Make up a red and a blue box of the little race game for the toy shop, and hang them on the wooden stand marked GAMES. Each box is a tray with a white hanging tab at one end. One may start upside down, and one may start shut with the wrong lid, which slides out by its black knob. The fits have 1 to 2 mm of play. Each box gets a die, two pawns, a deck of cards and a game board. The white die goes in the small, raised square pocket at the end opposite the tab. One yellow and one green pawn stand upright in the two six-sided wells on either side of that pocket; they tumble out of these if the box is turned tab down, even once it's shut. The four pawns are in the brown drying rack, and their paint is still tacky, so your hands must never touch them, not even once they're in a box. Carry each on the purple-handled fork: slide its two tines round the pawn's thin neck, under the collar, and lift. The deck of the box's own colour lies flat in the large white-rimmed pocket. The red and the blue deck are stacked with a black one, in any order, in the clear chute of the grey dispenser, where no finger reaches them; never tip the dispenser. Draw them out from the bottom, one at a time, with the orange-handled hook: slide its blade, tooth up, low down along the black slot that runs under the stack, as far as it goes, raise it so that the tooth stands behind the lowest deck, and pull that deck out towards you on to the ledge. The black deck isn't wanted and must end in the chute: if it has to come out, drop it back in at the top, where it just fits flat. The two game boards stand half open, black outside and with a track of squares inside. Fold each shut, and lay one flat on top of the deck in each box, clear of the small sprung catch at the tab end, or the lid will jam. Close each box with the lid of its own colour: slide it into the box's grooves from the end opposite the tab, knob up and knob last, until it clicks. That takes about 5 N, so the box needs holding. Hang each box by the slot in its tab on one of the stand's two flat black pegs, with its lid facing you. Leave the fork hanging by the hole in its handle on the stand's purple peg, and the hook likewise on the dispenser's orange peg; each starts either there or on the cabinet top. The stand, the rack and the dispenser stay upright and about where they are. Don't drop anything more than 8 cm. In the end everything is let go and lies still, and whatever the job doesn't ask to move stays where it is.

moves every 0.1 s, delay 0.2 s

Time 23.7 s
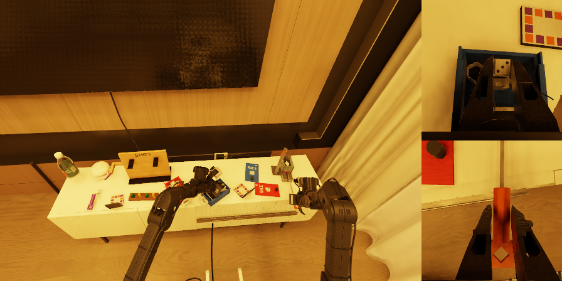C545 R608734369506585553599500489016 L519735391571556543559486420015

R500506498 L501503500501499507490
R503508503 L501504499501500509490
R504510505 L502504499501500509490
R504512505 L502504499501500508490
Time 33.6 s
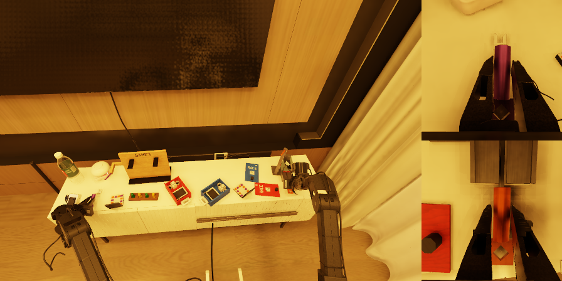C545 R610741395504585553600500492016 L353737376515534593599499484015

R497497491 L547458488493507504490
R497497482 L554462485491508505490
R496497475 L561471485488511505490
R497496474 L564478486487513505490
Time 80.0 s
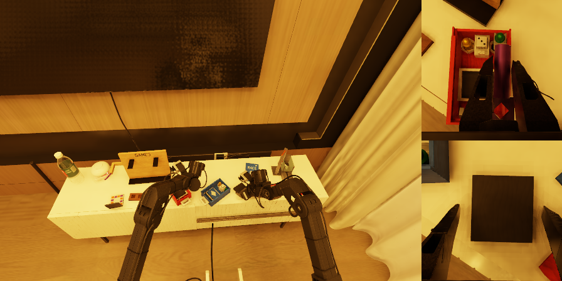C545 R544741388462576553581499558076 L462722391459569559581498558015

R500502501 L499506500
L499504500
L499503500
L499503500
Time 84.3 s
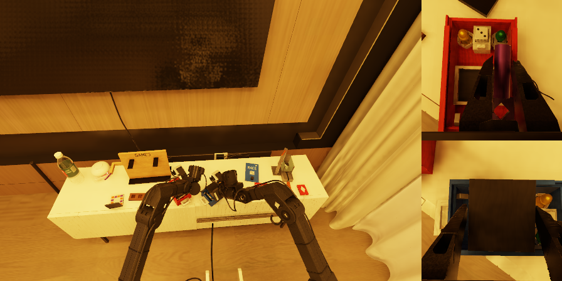C545 R506729383455568558579500561062 L462730391459569559581499558015

R498502500501499501490 L503498495
R497506500501497501490 L507495491501499500490
R500506498 L508493488
R503505498 L510492488500500500490
R502508497495500497490 L505478493500500499490
R500510498492501494490 L502465497501499498490
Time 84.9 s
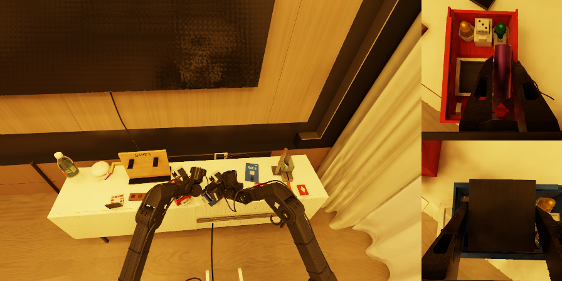C545 R505729383453567558578501563062 L464729388458569559581499559015

R499509501493501494490 L480462498502490487490
R499510502494500495490 L461466496502482476490
R499512502496500497490 L440475494501475472490
R500513503 L434480493501472470490
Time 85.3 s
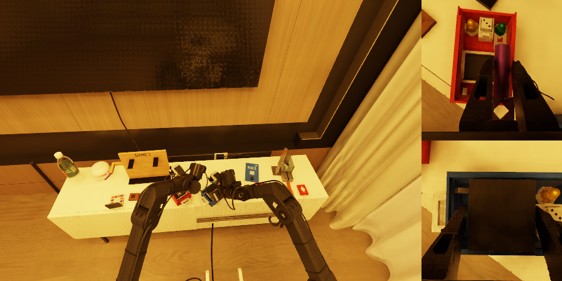C545 R506732382458575552578501562062 L462719386463575556576489565015

R501510502 L434489493501472470490
R501505501 L434494493502471471490
R501500502 L433501493502469471490
R501499502 L434505493502469471490
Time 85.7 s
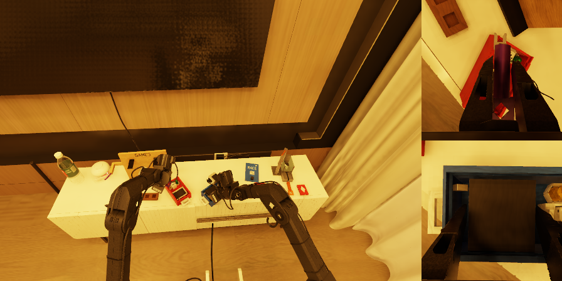C545 R506736382460577549578501563062 L439714383481586548535461585015

L433510492501469472490
L433513492501470472490
L433513492501470472490
L433513492501469472490
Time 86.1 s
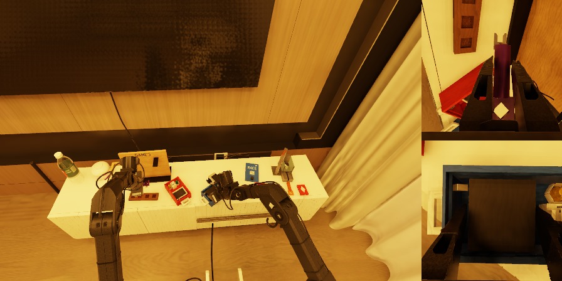C545 R505736382460577549578501563062 L415716380501588547478454586015

L433511493502470471490
L433508495503471471490
L438505494502474473490
L445500495502478476490
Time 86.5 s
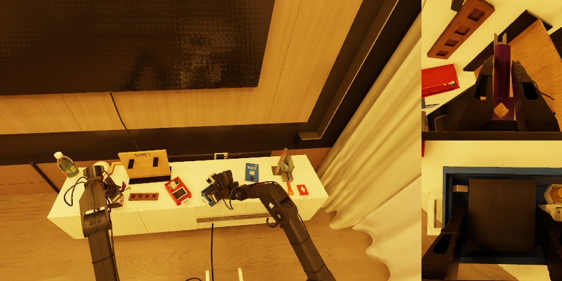C545 R505736382460577549578501563062 L391720376519582554429473565015

L461498501502484482490
L474498506503489488490
L495500512502496494490
L506503515
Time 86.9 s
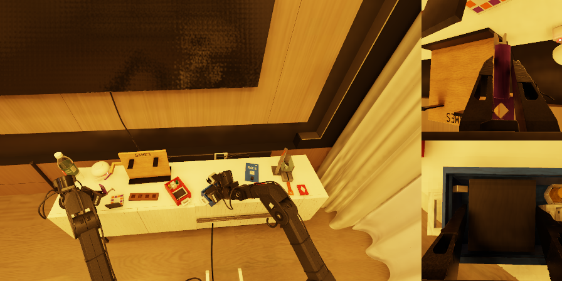C545 R505736382460577549578501563062 L372721374526573563409498541015

L508502512
L506500506
L502500501
hold
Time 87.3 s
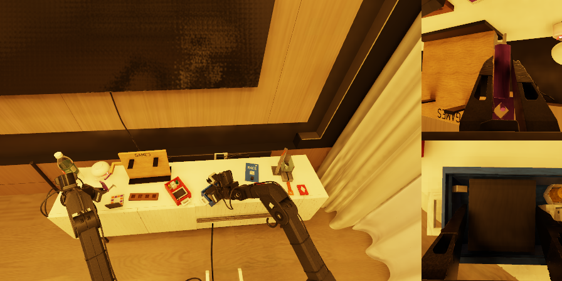C545 R505736382460577549578501563062 L373722378528571565408500540015

hold
R500499500 L500498506
R500497501 L500496511499499500490
R501497501 L501496512
R501498502 L505498511
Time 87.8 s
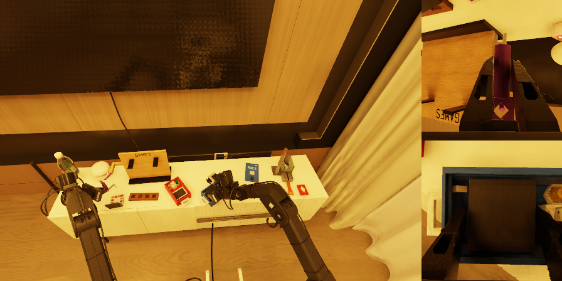C545 R505736382460577549578501563062 L373721379527571564408500539015

L506501509
L505502508
L505502508
L505501509
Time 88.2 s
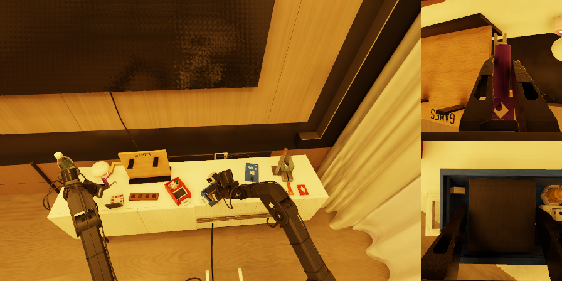C545 R506736383460577550578501562062 L374721383527572564408500539015

L505502509
L505502508
L503502504
L502501502
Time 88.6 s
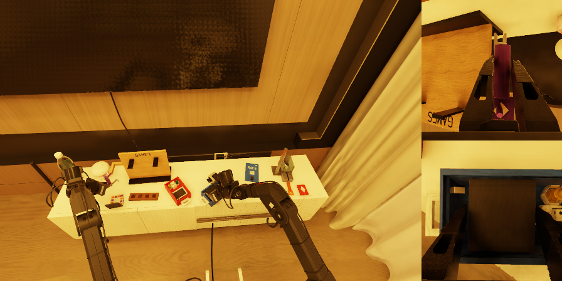C545 R506736383460577549578501562062 L375721386527571565408500539015

hold
hold
hold
hold
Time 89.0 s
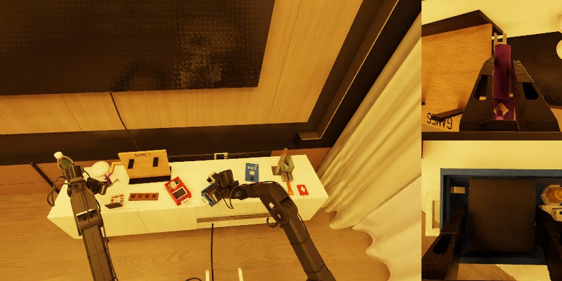C545 R506736383460577549578501562062 L375722387527571564408500539015

R500500499500499500514 L501500500501500500527
R500500499500499500510 L501501500501500500527
R502496500500500500506 L501501500500500500521
R502493501 L501500500500500500505
R502483501 L495495488
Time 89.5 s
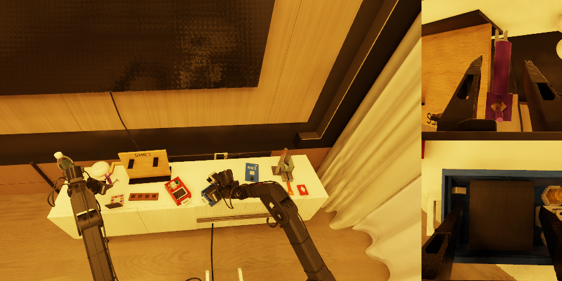C545 R506735383459577549578501563071 L375722387527571565408500539039

R501475500 L489489476501501500500
R522477507501512500500 L495488469500501500500
R545484514502524500500 L504492469499501501500
R565493515502533500500 L537500474497503500500
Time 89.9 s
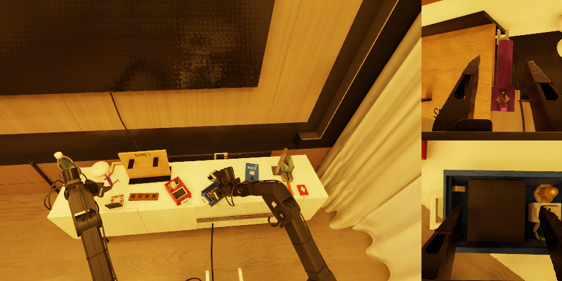C545 R508730384461577550580501560071 L374720382528571565408500540041

R578499517503539499500 L560505478495505499500
R578504517504536499472 L576505481494507499540
R574508517505531499472 L575503482495507499540
R565513515504524499483 L573500483496508500540
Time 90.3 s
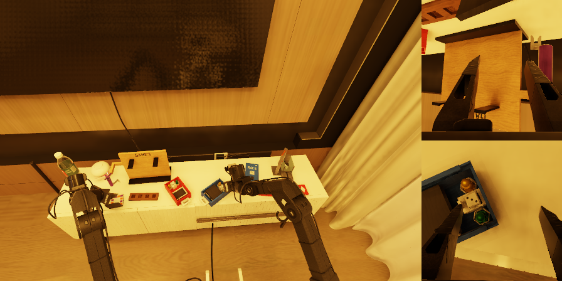C545 R531727391488575565598500518065 L389720373530574560410501544048

R556518513503518499500 L573500484496508500526
R540517509502512500500 L574499487497509500514
R529515506501508500500 L575498489497510500505
R514512501499503499500 L575497492497510500500
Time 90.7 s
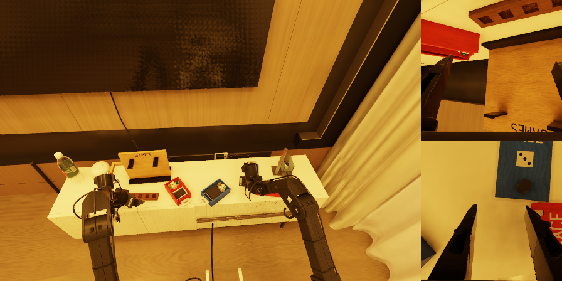C545 R554729398508570571599502487043 L417721368535578552414504552098

R505507499 L575496494498510501500
R500504499 L575500496498510501500
R500503499 L576503498498510501500
R500503499 L575506503499510501500
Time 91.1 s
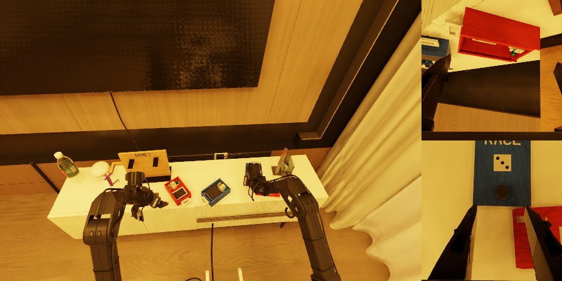C545 R559732400512570571598501482043 L445721366539581544421505561100

R500503499 L575508505499511501500
R500502499 L572510508501510501500
L569512510501509500500
L558514510501507500500
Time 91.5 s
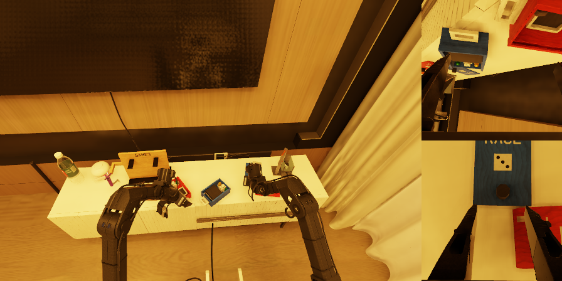C545 R559733400512570571598501482043 L473723369542583538429503571100

L548515510502506501500
L533511508502504501500
L525509506501503500500
L512505504
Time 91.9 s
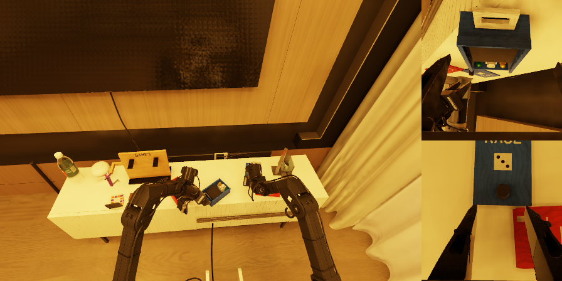C545 R559733399512570570598501482043 L494728373544583535436502577100

L504501503
hold
hold
R503509508 L503510506
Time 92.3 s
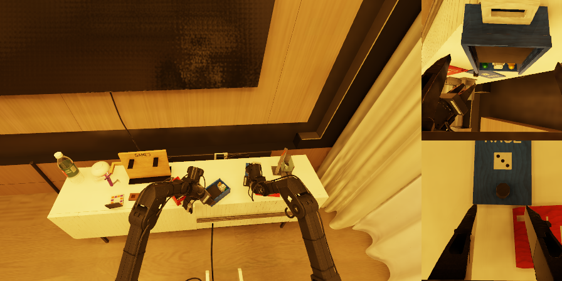C545 R559733399512570570598501482043 L498730375545582535437501578100

R506517516 L507520511
R507520517 L509524510
R506519514 L507521507
R503515512 L506515506
